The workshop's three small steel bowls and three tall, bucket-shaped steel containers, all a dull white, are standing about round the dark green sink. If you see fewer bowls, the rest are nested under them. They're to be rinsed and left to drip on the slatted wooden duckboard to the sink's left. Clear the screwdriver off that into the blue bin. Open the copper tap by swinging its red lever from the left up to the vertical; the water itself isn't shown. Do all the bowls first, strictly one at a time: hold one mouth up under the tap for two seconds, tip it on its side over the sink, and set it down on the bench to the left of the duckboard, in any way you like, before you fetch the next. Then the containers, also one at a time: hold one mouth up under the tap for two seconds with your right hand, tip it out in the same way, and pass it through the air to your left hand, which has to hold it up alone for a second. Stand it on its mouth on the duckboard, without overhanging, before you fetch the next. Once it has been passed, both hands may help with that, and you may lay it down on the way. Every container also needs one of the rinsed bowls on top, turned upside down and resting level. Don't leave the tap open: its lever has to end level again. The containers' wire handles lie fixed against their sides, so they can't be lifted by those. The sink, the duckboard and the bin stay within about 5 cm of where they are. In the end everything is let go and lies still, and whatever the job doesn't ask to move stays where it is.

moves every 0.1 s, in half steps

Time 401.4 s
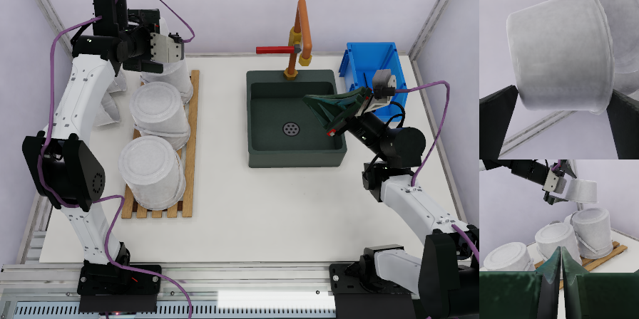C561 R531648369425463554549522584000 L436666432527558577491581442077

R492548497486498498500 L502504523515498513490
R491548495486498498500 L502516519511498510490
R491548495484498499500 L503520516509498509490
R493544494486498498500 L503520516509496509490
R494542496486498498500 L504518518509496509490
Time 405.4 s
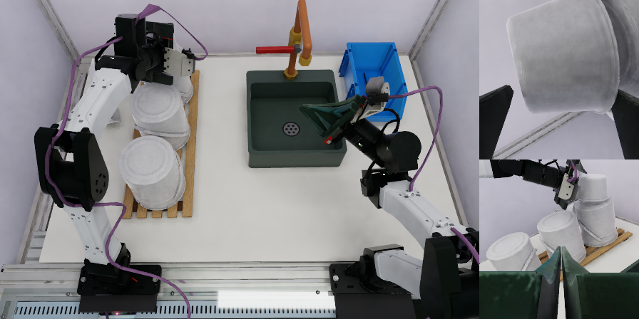C561 R530654368423467555549526583000 L439677436521555581485584447086

L494508483
L494502478
L493494479
L493494479
L493490485
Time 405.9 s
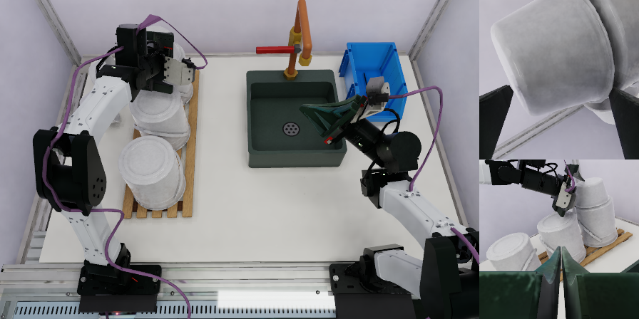C561 R530654368423467555549526583000 L438682433521556580485583446087

L493488485
L492490482
L493492479
L492490477
L493490479
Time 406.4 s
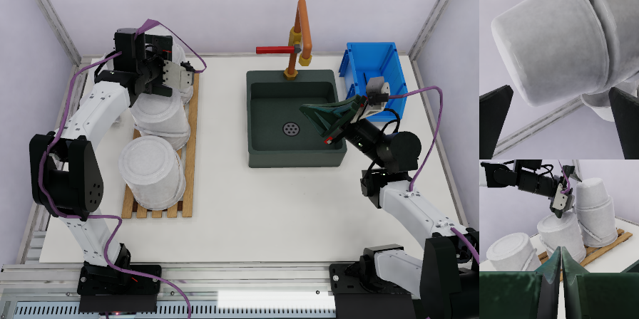C561 R530654368423467555549526583000 L438682430521554581485584448087

L493492479
L494494483
L494494487
L496494491
L497496493
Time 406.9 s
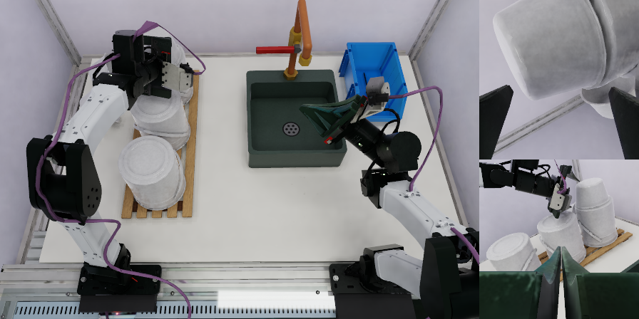C561 R530654368423467555549526583000 L437681429521554582485584448087

L498498492
L497498493
L498498492
L497498495
L498502496
L498508496
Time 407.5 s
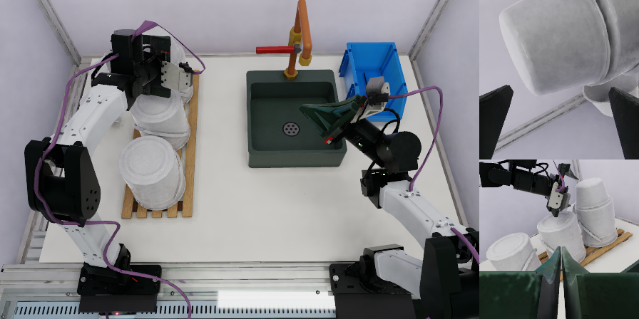C561 R530654368423467555549526583000 L437680428521553582486585449087

L499510498
L499508498
L499506498
L498504501
hold
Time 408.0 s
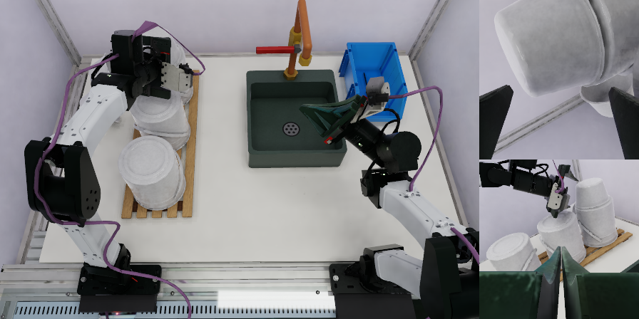C561 R530654368423467555549526583000 L437681427521554581485584448087

hold
hold
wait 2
R500500500500500500540 L497482495
R500500500500500500540 L494462487499500498500
R500500500500500500540 L485452483496494491500
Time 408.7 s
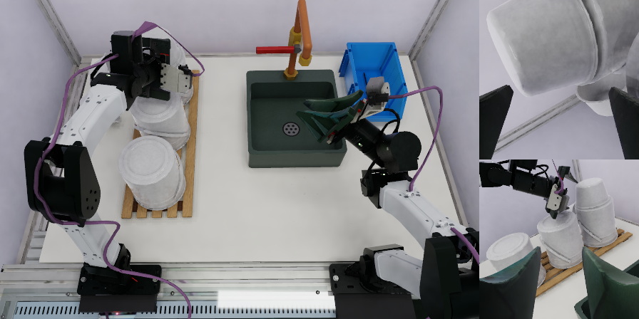C561 R530654368423467555549526583039 L437682426521557579485582445087

R500500500500500500540 L476434482500488485500
R500500500500500500540 L468434484499480474500
R500500500500500500532 L463450482497472464500
R500500500500500500510 L461470483491468458500
R500500500500500500505 L461482483490466454500
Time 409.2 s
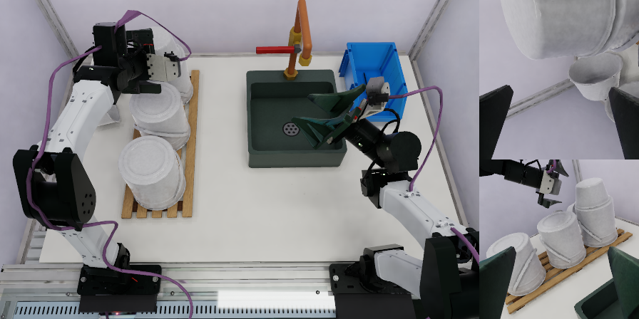C561 R530654368423467555549526583086 L429676424518557580504581441087

L466484485489464452500
L471482485490464450500
L476478487492464449500
L476480487492464449500
L479484488493464451500
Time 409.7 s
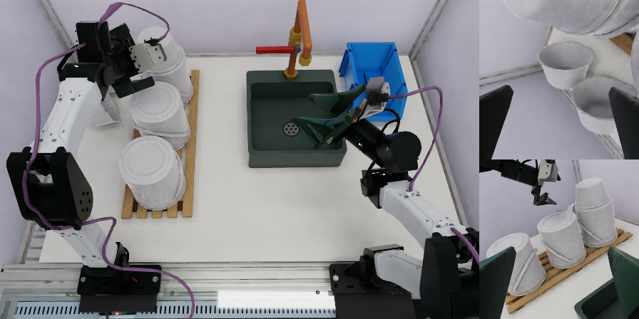C561 R530654368423467555549526583086 L422677421516560579536570439087

L482484489493464451500
L484486490493464451500
L485486491492464449500
L484488494492464449500
L484492494490464450500
